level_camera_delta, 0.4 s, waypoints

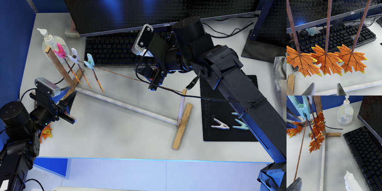R -46 683 376, -77 57 27, 35 3 94, 49. L -269 789 343, 53 30 79, 84 -7 -54, 24. Camera 987, -6 92 38, 100 6 0

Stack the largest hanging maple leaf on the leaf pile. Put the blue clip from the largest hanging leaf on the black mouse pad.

R396475491513501529501 L539458502531520485501
